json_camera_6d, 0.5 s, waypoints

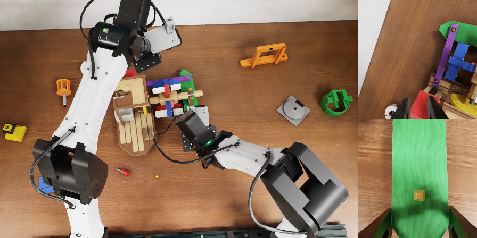R 55 44 936, -7 -14 99, 99 -15 5, 47. L -75 -179 788, 18 -13 97, 42 91 5, 17. Camera 914, 0 -37 -93
{"right": {"position": [0.055, 0.044, 0.936], "rotation": [-0.139, -0.980, -0.145, 0.988, -0.148, 0.054], "gripper": 0.047}, "left": {"position": [-0.075, -0.179, 0.788], "rotation": [0.890, -0.399, -0.222, 0.418, 0.907, 0.046], "gripper": 0.017}}

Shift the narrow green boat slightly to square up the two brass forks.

{"right": {"position": [0.056, 0.047, 0.934], "rotation": [-0.142, -0.979, -0.146, 0.986, -0.152, 0.061], "gripper": 0.001}, "left": {"position": [-0.075, -0.179, 0.788], "rotation": [0.889, -0.400, -0.223, 0.419, 0.907, 0.047], "gripper": 0.018}}
